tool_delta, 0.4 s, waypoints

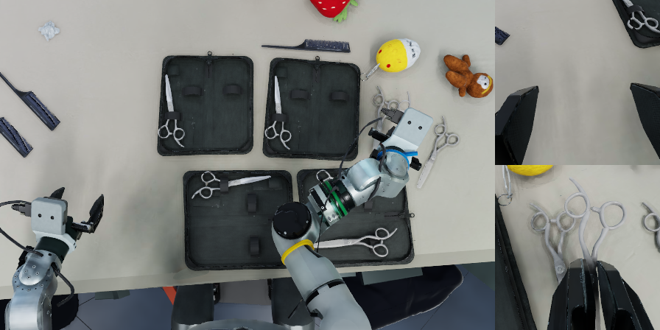R 317 786 223, 39 66 64, 88 -6 -46, 11. L -292 753 89, 14 54 83, 99 0 -17, 70. Camera 845, 2 98 19, 100 -2 0

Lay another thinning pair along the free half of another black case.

R504436494522510480489 L500500500500500500500
